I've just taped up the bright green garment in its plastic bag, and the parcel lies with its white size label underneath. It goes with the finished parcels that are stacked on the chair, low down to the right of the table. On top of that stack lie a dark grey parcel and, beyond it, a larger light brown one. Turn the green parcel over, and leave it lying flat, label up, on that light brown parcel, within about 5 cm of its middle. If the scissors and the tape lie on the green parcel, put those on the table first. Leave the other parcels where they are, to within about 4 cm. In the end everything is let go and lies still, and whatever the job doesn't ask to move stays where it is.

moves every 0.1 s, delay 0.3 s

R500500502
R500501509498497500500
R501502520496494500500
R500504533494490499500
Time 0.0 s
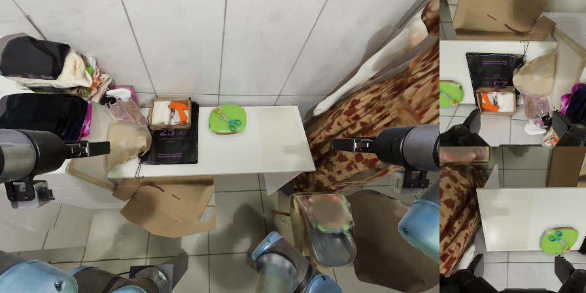C564 R588606306497587549400499495087 L425605297498587550400501494088

R498509544493488498500
R492515555491485498500
R485524566490483497500
R475534574489481497500
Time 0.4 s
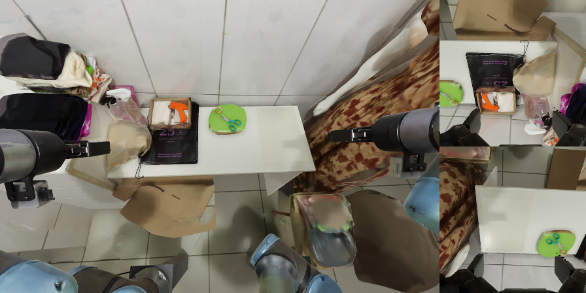C564 R588608314493589544401499487087 L425605297498587550400501494088

R464546580489480495500
R452557581489479495500
R440567579489479494500
R429576572489479493500
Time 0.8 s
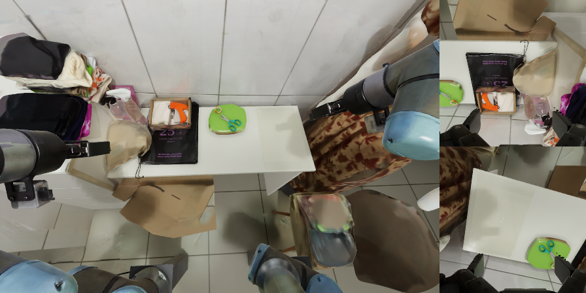C564 R582618339488595530406499466087 L425605297498587550400501494088

R421582564490479492500
R418586552492480492500
R419584540493482493500
R425578527494484494500
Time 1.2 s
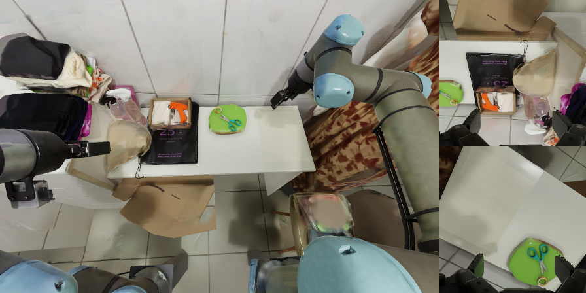C564 R559642367490599513418500442087 L425605297498587550400501494088

R436567518495487495500
R451552510496490496500
R470532506498494497500
R487514503499497499500
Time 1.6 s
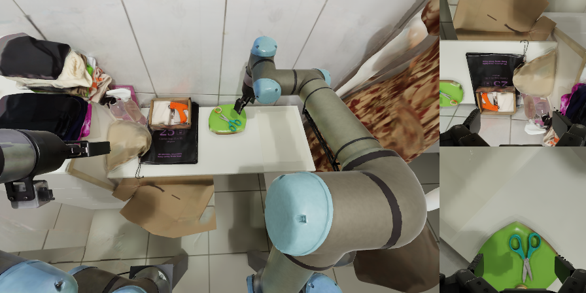C564 R531672381497600503433500425087 L425605297498587550400501494088

R497504501
hold
hold
hold
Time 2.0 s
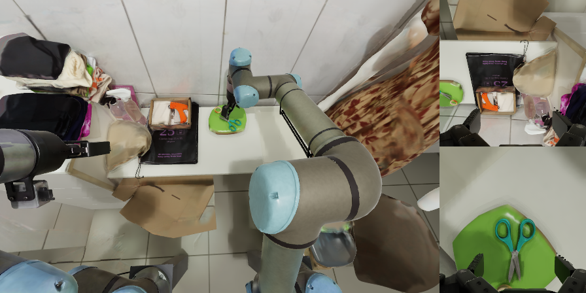C564 R520683383500600500439500421087 L425605297498587550400501494088

R500502500500500500481
R500503500500500500481
R500503501500500500482
R500503501
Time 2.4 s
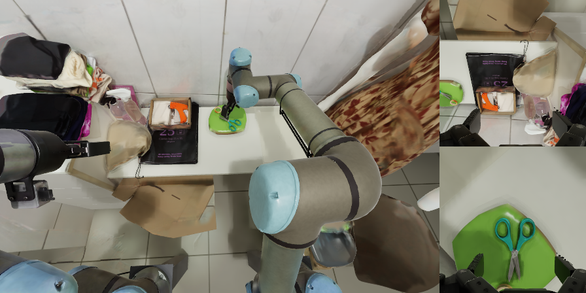C564 R520683383500600500439500421087 L425605297498587550400501494088

R500503501
R500502501
R500503500
R500503500
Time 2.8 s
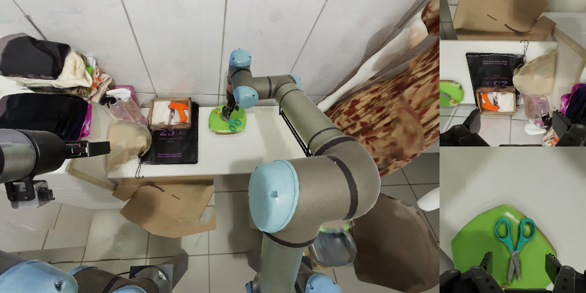C564 R520684383500600500439500421068 L425605297498587550400501494088

R500503500
R500503501
R500503501
R499503501
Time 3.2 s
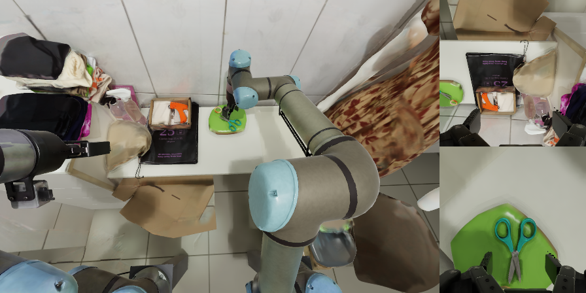C564 R520685383500600500439500421068 L425605297498587550400501494088

R499503501
R499503500
R499502500
R500503500
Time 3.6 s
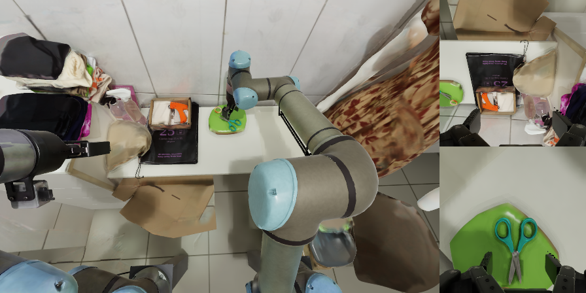C564 R520686383500600500439500421068 L425605297498587550400501494088

R499503501
R499503500
R499503500
R499502500
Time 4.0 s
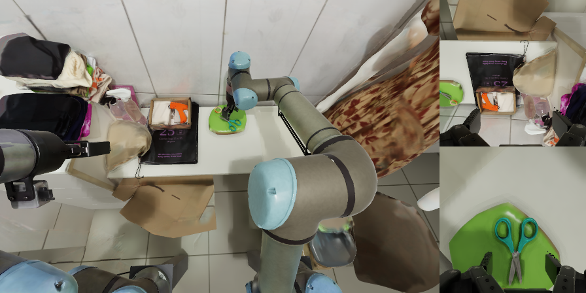C564 R520687383500600500439500421068 L425605297498587550400501494088

R499503501
R499503500
R499503500
hold
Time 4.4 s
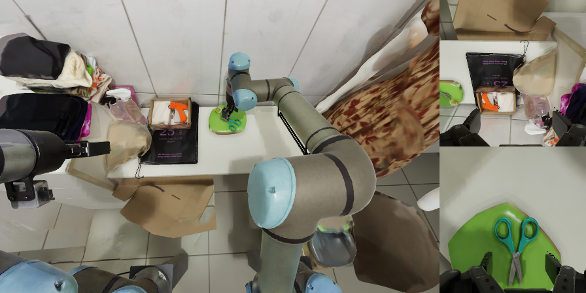C564 R520688383500600500439500421068 L425605297498587550400501494088

R500502500500500500483
R500503500500500500483
R499503500500500500484
R499503501
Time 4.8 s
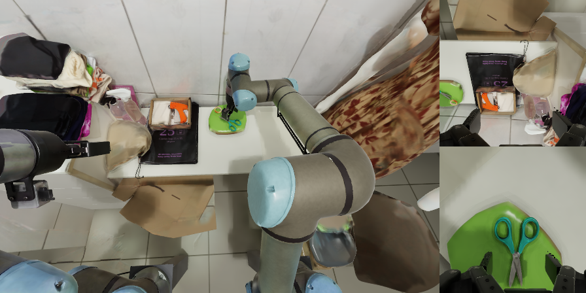C564 R520689383500600500439500421068 L425605297498587550400501494088

R499503501
R499503501
R499502501
R499502500
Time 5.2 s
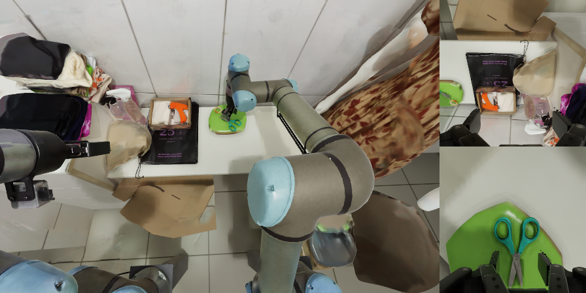C564 R520690383500600500439500421051 L425605297498587550400501494088

R499503500
R499503500
R499503500
R499503500
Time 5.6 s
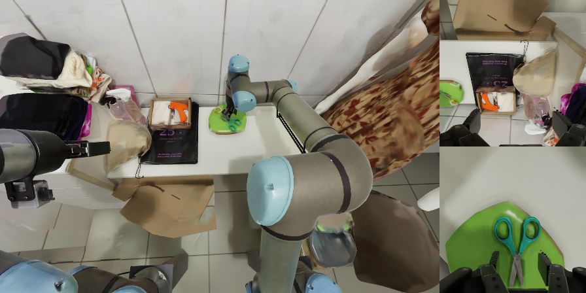C564 R520691384500600500439500421051 L425605297498587550400501494088

R499503500
R499503500
R499503500
R499503500
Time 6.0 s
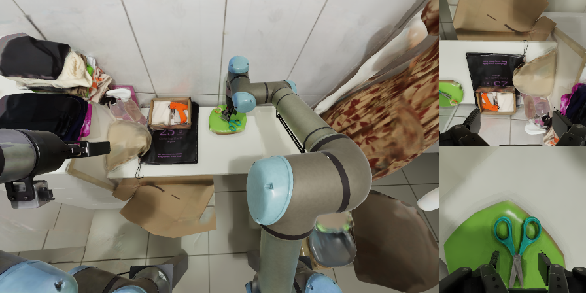C564 R520692384500600500439500421051 L425605297498587550400501494088

R499503500
R499503500
R499503500
R499503500
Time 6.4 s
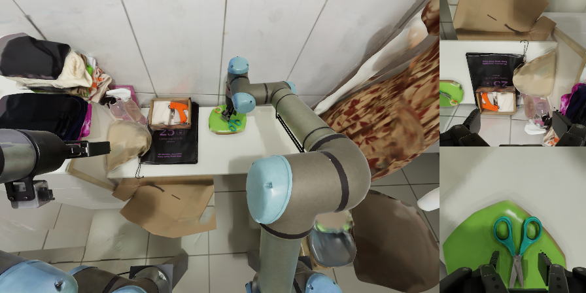C564 R520693384500600500439500421051 L425605297498587550400501494088

R500503500
R500504500
R500503500
R499503500
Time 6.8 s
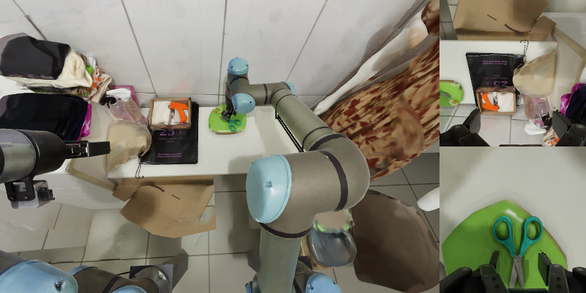C564 R520694384500600500439500421051 L425605297498587550400501494088

R499503500
R500504500
R500503500
R500503500
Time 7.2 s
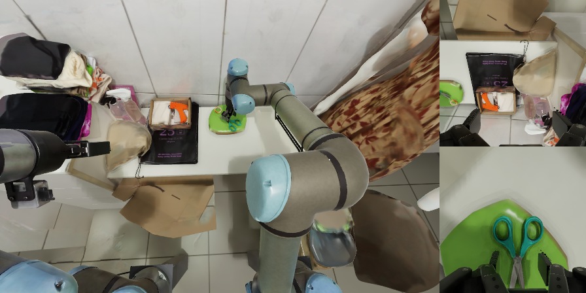C564 R520695384500600500439500421051 L425605297498587550400501494088

R499503500
R499503500
R500503500
R500503500
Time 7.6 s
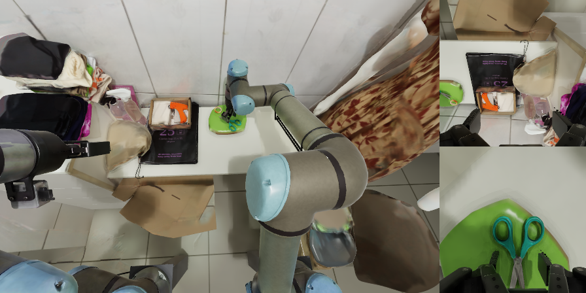C564 R520696384500600500439500421051 L425605297498587550400501494088

R500503500
R499503500
R499503500
R500503500
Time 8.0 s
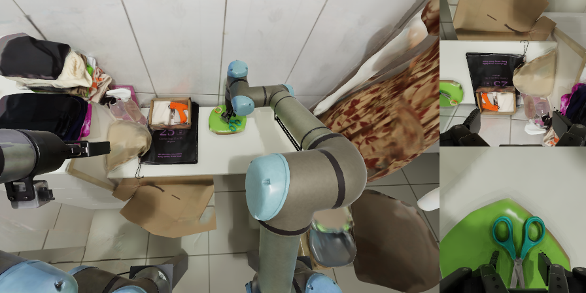C564 R520697384500600500439500421051 L425605297498587550400501494088

R500503500
R500503500
R500503500
R500503500
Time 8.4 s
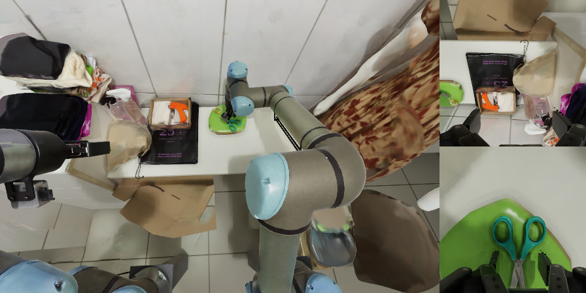C564 R520698384500600500439500421051 L425605297498587550400501494088

R500503500
R500503500
R500503500
R500504500
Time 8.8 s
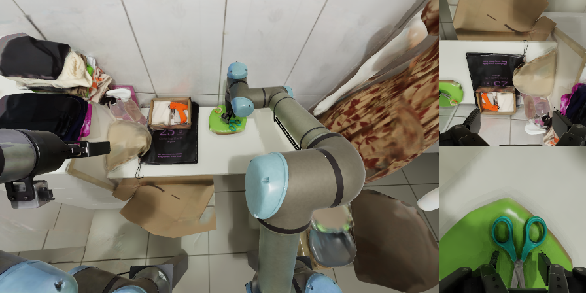C564 R520699384500600500439500421051 L425605297498587550400501494088

R500504500
R500503499
R500503500
R500503500
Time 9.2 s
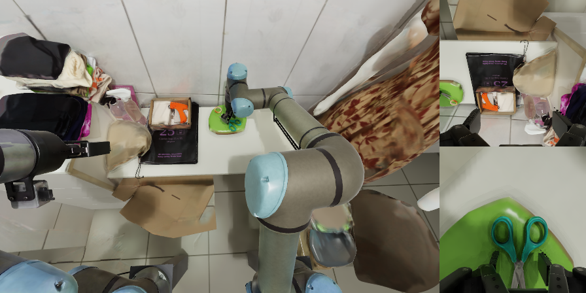C564 R520700384500600500439500421051 L425605297498587550400501494088

R499503500
R500502500
R500503500
R500503500
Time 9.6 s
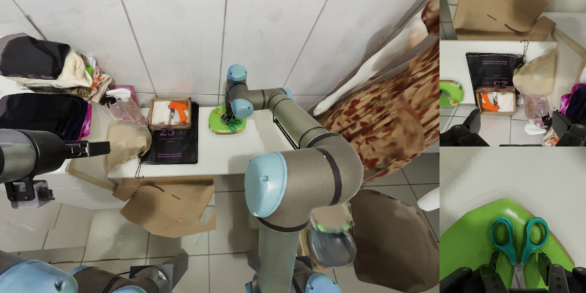C564 R520701384500600500439500421051 L425605297498587550400501494088

R500502500
R500502500
R500503500
R500503500
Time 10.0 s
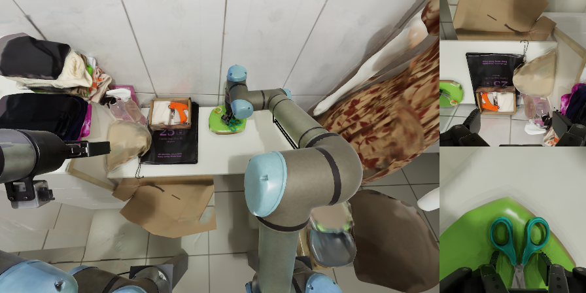C564 R520702384500600500439500421051 L425605297498587550400501494088

R500503500
R500502500
R500503500
R500502500
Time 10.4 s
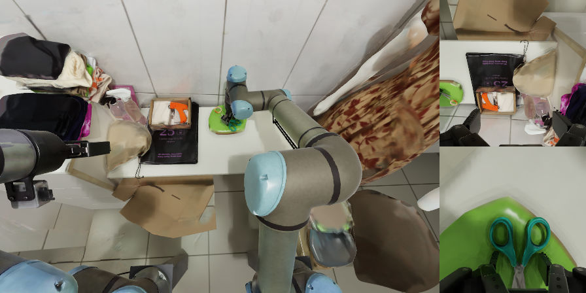C564 R520703384500600500439500421051 L425605297498587550400501494088

R500503500
R500502500
R500503500
R500500500
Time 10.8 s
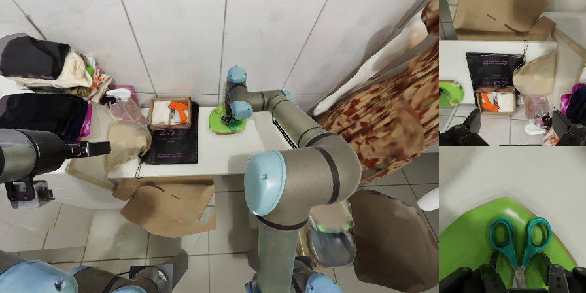C564 R520703384500600500439500421051 L425605297498587550400501494088

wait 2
R500498500
R500497500
R500496500
R500497500
R500497500
R500498501
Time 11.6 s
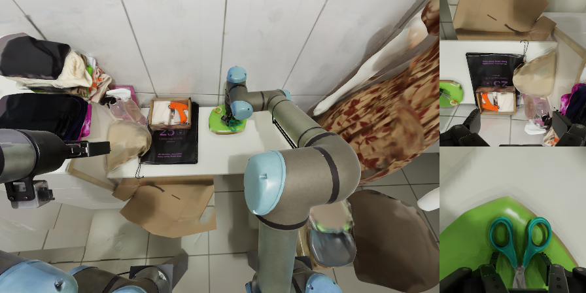C564 R520703384500600500439500421051 L425605297498587550400501494088

R500498501
hold
hold
hold
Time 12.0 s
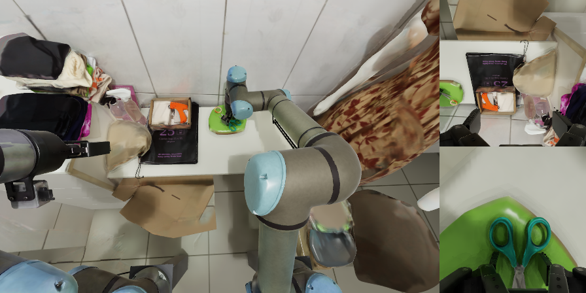C564 R520703384500600500439500421051 L425605297498587550400501494088

R500498500
R500497500
R500498500501500500460
R500499500501500500460
R500500500500500500460
R500501499500500500465
R500501500500500500479
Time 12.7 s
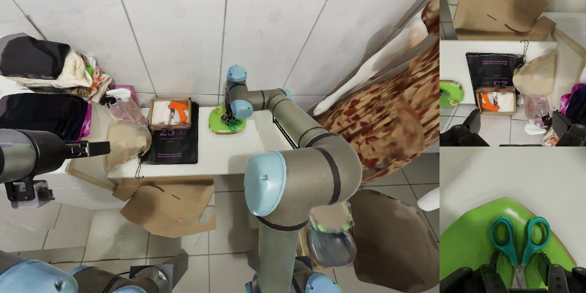C564 R520702384500600500439500421043 L425605297498587550400501494088

R500502499500500500480
R500500500499500500480
hold
hold
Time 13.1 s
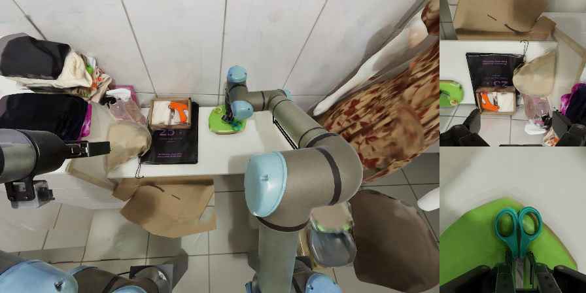C564 R520702384500600501439501421020 L425605297498587550400501494088

hold
hold
R501490499
R502478498
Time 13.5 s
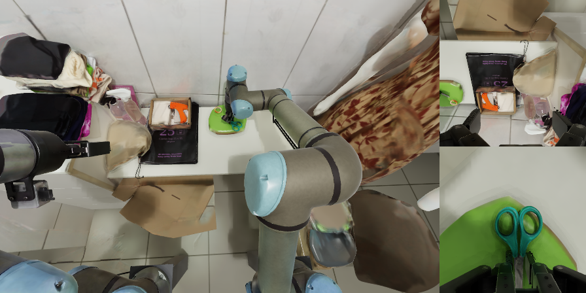C564 R520702384500600500439500421018 L425605297498587550400501494088

R507464493
R511459489
R508472490
R503488495
hold
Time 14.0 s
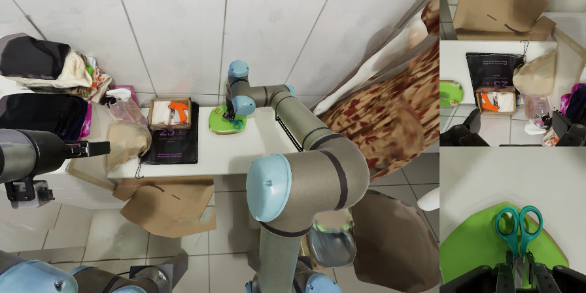C564 R521694383500600500439500421018 L425605297498587550400501494088

hold
R500498501
R500498501
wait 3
R504501497501503500490
R515506488500510500490
R531513475500521500490
R545520461500530500490
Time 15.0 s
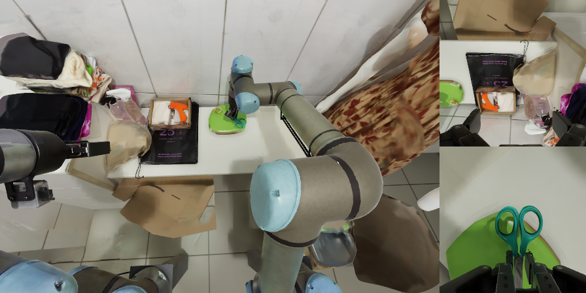C564 R523689381500600500439500421018 L425605297498587550400501494088

R551524449500536500490
R552525441500539500490
R548524438500538500490
R540522440500535499490
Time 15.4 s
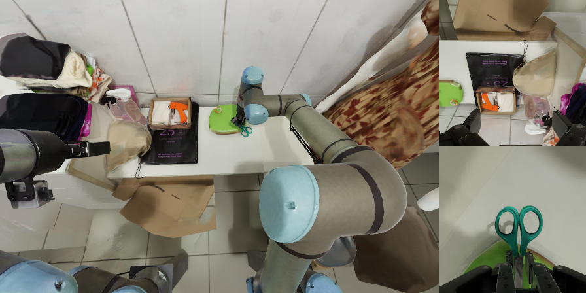C564 R534694371500600500420500440018 L425605297498587550400501494088

R530518449500528499490
R518512466500518500490
R509505485500508500490
R502501497
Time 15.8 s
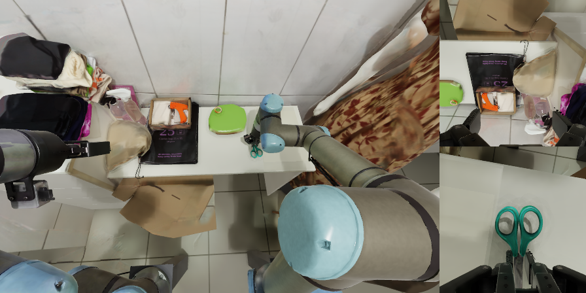C564 R551703348500600500402500483018 L425605297498587550400501494088

hold
hold
hold
hold
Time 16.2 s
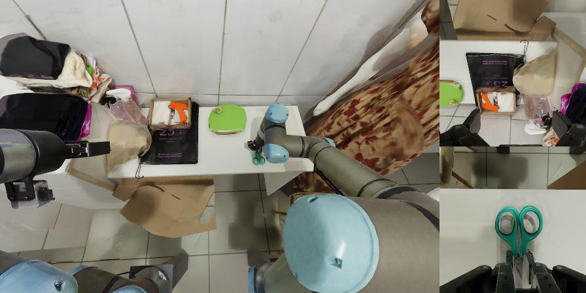C564 R554705342500600500400500494018 L425605297498587550400501494088

R500504500
R500506500
R500507500
R500506499
R500506499
R500506499
R500505499
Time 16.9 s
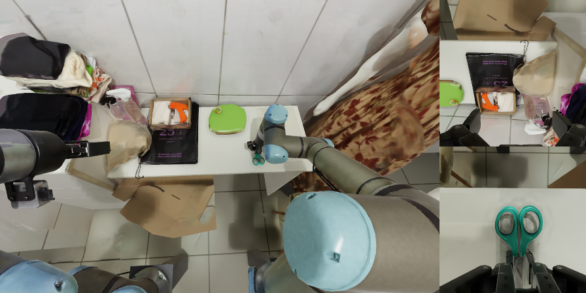C564 R554706343501600500400501494018 L425605297498587550400501494088

R500505499
R500504500
R500504500
R500504500
